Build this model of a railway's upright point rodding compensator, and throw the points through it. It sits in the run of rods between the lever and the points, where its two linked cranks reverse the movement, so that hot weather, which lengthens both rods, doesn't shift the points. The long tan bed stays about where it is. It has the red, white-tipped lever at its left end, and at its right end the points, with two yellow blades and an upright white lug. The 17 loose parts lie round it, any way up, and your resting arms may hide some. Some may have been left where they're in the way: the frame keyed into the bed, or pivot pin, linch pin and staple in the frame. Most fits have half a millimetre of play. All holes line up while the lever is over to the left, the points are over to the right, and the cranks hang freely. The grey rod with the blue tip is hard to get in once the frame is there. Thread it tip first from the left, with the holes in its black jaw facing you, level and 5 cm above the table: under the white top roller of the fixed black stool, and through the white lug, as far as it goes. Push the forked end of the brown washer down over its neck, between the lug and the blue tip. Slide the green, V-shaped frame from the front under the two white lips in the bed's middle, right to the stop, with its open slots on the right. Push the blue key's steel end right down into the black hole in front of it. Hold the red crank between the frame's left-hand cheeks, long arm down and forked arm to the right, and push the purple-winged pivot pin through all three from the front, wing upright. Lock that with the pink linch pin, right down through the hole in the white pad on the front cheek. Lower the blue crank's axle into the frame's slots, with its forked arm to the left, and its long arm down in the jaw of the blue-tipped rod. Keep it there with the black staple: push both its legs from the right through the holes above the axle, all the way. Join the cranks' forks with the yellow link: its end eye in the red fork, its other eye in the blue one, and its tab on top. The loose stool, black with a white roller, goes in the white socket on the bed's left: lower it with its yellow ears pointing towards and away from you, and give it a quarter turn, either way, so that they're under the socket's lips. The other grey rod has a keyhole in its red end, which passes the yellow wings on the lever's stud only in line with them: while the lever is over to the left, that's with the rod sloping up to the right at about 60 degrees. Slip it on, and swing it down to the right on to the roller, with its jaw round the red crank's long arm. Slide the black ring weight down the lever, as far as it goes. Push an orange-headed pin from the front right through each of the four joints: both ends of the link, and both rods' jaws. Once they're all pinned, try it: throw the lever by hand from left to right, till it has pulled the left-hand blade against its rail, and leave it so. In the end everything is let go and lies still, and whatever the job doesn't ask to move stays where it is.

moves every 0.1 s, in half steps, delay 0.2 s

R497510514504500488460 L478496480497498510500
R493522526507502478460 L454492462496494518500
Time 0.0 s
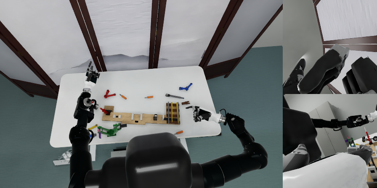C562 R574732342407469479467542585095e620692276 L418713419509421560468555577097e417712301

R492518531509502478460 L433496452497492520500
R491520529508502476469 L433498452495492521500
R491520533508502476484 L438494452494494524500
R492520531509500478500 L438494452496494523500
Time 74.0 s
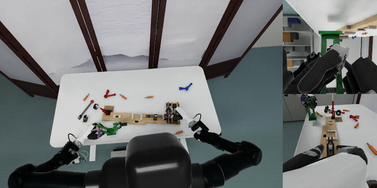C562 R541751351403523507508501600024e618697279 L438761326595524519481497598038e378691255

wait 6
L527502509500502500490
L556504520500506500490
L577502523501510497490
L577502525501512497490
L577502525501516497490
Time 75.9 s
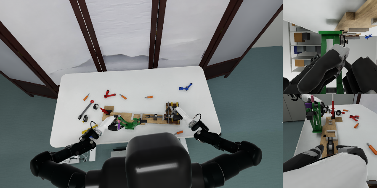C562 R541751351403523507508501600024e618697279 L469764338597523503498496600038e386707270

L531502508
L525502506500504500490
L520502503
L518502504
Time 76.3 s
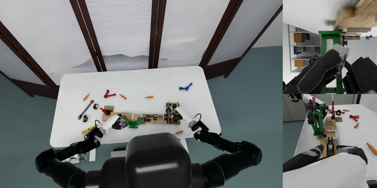C562 R541751351403523507508501600024e618697279 L476764340597523502499496600038e389710274

L518502504
L518502504
L516502503e509516501
L511502500e506514498
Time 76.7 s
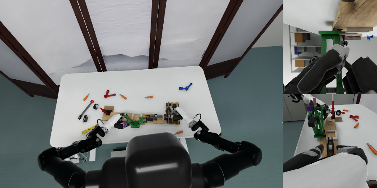C562 R541751351403523507508501600024e618697279 L478764341597523501500496600038e390711276

L506504498
L503504497
L503502497
L503502497
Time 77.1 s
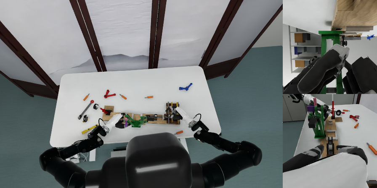C562 R541751351403523507508501600024e618697279 L480764342597523501500496600038e391712276

L503502497
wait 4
L499504504
L501510508
L500508506
hold
hold
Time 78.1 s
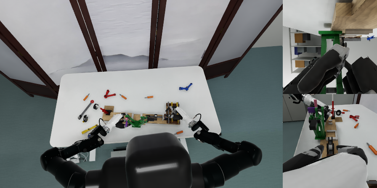C562 R541751351403523507508501600024e618697279 L480766342597523501500496600038e391713276

hold
L498500507
L500500513
L500498513
L500498506
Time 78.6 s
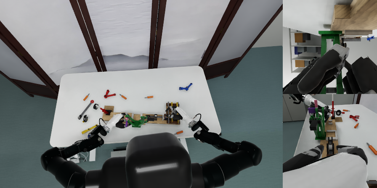C562 R541751351403523507508501600024e618697279 L480766343597523501500497600038e392713276

hold
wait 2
L500498506
L499500509
L500500511
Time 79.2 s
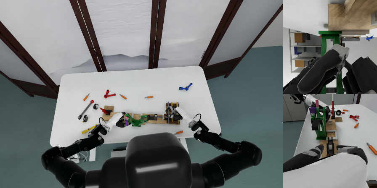C562 R541751351403523507508501600024e618697279 L480766344597523501500496600038e392714277

L502498510
L500498506
hold
hold
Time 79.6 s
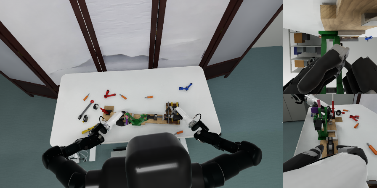C562 R541751351403523507508501600024e618697279 L480766346597523501500496600038e393714278

hold
L501498502502500499520
L501498502502500499520
L500500500502500499514
L499504498500500500505
L499504498
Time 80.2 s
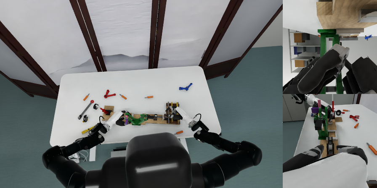C562 R541751351403523507508501600024e618697279 L480765346597523501500495600044e393714278

L499504498
L499504498
hold
hold
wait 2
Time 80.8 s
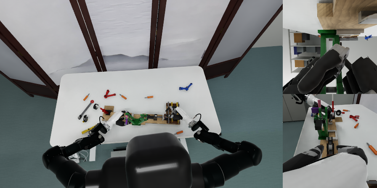C562 R541751351403523507508501600024e618697279 L480766346597523501500495600045e393714278

R492472507498504507472 L494498500
R485444516497508516472 L485496501
R482434521498508518500 L479496501
R481442518489512521500 L473494501
R478444515482514528500 L469492503
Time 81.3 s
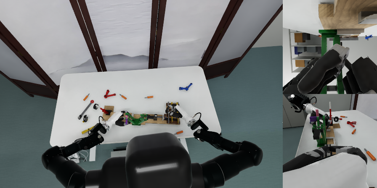C562 R539745353402516510511503599000e618696279 L479765346597523501501495600045e392713277

R477456508479512529500 L467492502
R480466503476510528500 L467492502499498503500
R480476499479506525500 L453480500
R483484495482506520500 L440464499
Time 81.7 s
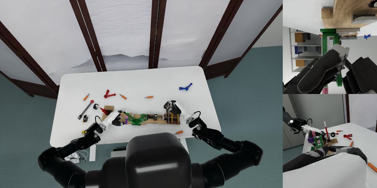C562 R536735356402499519519520596000e618696279 L474764346597523501500496600045e389710275

R485490495481506518500 L434460501
R485492495481504518500 L434460501
R485494495481504518500 L435458503
R485492493483504517500e498518494 L437460504
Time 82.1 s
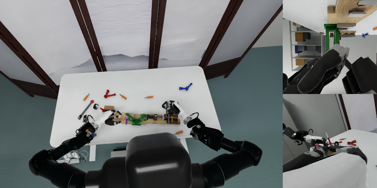C562 R533733356404487525519537591000e618697279 L463758345597523501500497600045e385703271

R485494493481504518500e497518492 L438460506
R485502488477504519500 L434458507
R485500488481504518500 L435458509
R485500488481502518500 L436458511
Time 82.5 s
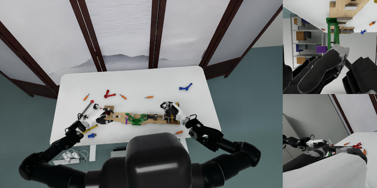C562 R530732354408478532516554583000e617700279 L450750345597523500500497600045e381695265

R486500490478502516500 L434456511
R486498490480502516500 L436458513
R483500489480504516500 L437458515
R485502488478504516500 L437456515
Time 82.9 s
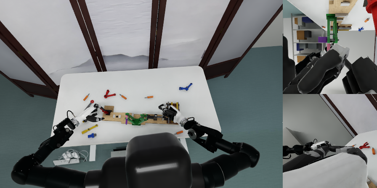C562 R527732353411473537511565575000e616702278 L439743346597523500500497600045e379689262

R485500488480502516500 L439456514
R485502488480502516500 L438458512
R485504488479504518500 L436458513
R485504488480504516500 L438458512
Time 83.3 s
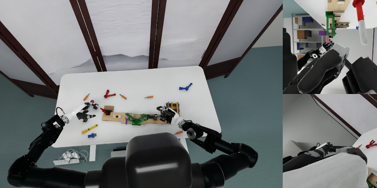C562 R524733350416468544503578563000e615705278 L426735348597523500500497600045e379685261

R482504485476504517500 L465472509
R479504484472504523500 L487488505
R479506482468504524500 L498494501
R480506482468504524500 L498496501
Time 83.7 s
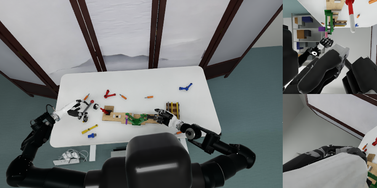C562 R521735347423465553493588548000e614708277 L418730350597524501500496600045e378683260

R480506482468504524500e494510502 L499496503
R480508482468504522500e492508503 L499496503
R481504488470506522500 L500496500
R481504488470506522500
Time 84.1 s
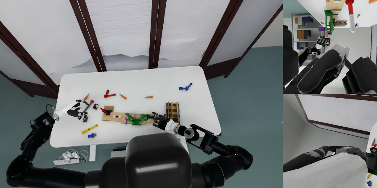C562 R517737344430466563480594528000e613711276 L418730350597524501500496600045e378683260

R482508485468506522500 Le499512496
R482508485468506522500 Le499514496
R482510485468508522500e493506505 L502514495
R485510488470508522500e496502508
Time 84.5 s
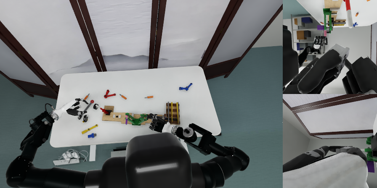C562 R513738341438471573465593508000e611715276 L417728350597524502500495600045e378684260

R487506494471508519500 L501494504
R487508494469508520500
R484512491469508520500
R486514492467508521500e494504507
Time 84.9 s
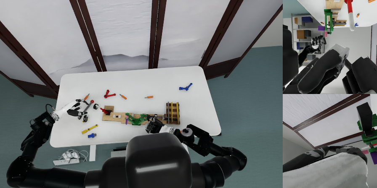C562 R509740337447480582451586489000e609717276 L418729350597524501500496600045e378684260

R486514492467510521500e497500510
R491510499470510517500
R487512494468508518500
R487514494468510518500
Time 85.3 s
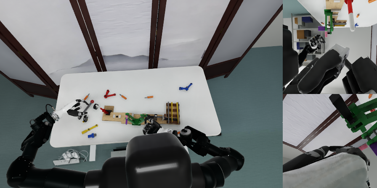C562 R506743335455496589435571471000e607720275 L418729350597524501500496600045e378685260

R487516494468512518500
R487516494467512521500e492508503
R488516496467510521500e494504507
R492514501469510515500 Le499512498
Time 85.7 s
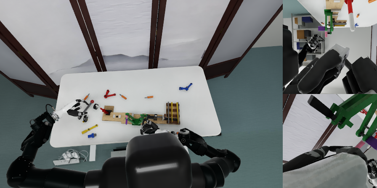C562 R503745333461510592425555462000e604723274 L418729350597524501500496600045e378685260

R489516498468512516500 Le501514496
R488518496466512519500 L499508496
R490520495466512519500
R490522495468512516500 L499494503
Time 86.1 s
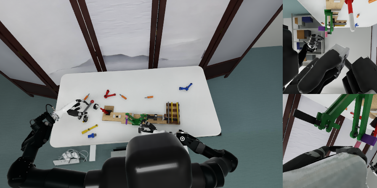C562 R500747332466528590416534458000e602726274 L418730350597524501500496600045e378686259

R488522496468512516500 L499496503
R488520496466512517500
R485534499467514514500
R480546503469518514500
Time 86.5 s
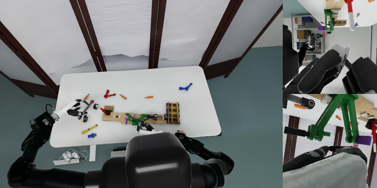C562 R498751331469545584409513460000e598730272 L418729350597524501500496600046e378686259

R474558505469520514500
R472564504469520514500
R481540501479512508500
R482536498481510507500
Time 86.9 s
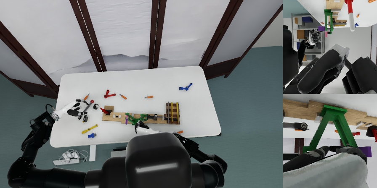C562 R494760332475561576404496472000e591735269 L418729350597524501500496600046e378686259

R484544502479514508500
R483544500481514505500
R486536497484510504500 Le501512497
R490530497486508503500 Le501512497
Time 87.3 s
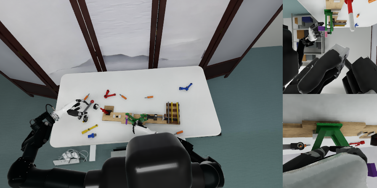C562 R491768333479570568402488483000e585738267 L418729350597524501500496600046e378686259

R493526498488506502500 L501508496
R495520498492506503500
R497516499494504502500 L499494503
R497514497494504502500 L501494502
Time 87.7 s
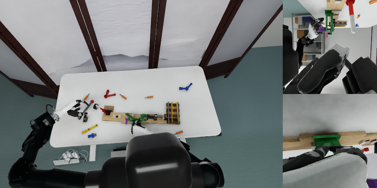C562 R489774333481575563402485489000e581740266 L418730349597524501500497600046e378688259

R496512499494504502500
R497512499494504500500
R498512501494504500500
R498508501
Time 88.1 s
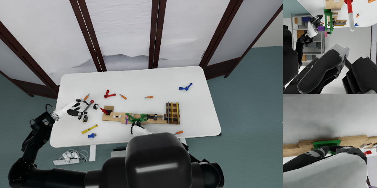C562 R488777333482578560402483493000e579741265 L418729350597524501500496600046e378688258

hold
hold
hold
hold
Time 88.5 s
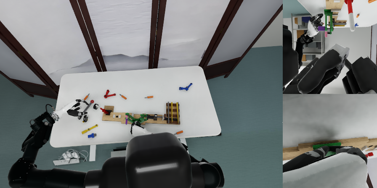C562 R488778333483579559402483495000e578741266 L418729350597524501500496600046e378688258

R501500508
R502500516
R500500517
R499500515
R500498513
R500498513
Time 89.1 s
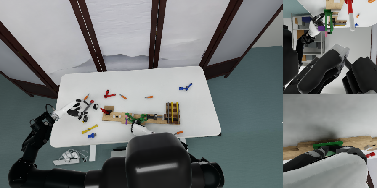C562 R488778336483579559402483495000e578741267 L418729350597524501500496600046e378688258

R501498515
R501498515
R501500508
hold
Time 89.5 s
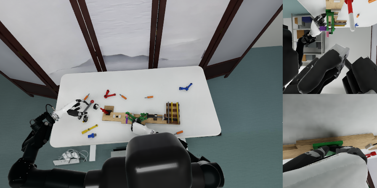C562 R488778338483579559402483495000e578741268 L418729350597524501500496600046e378688258

hold
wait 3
R500498506
R500498513
R500498511
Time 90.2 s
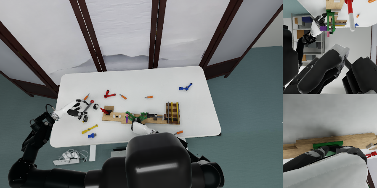C562 R488778339483579559402483495000e577741269 L418729350597524501500496600046e378688258

R499500509
R500502511
R502502510
R501502504
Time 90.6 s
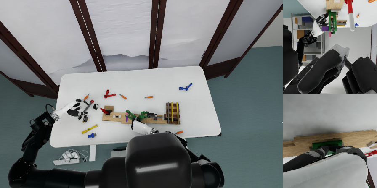C562 R488778341483579559402483495000e577740271 L418729350597524501500496600046e378688258

hold
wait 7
R502502506
R502502510
R502502510
